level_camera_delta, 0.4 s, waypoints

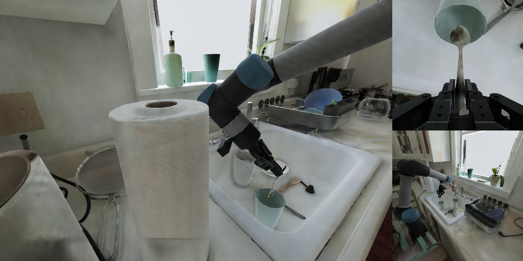R 223 280 382, 67 71 -24, 33 0 94, 12. Camera 521, -1 38 93, 100 2 0

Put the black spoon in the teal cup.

R503553502500500500488
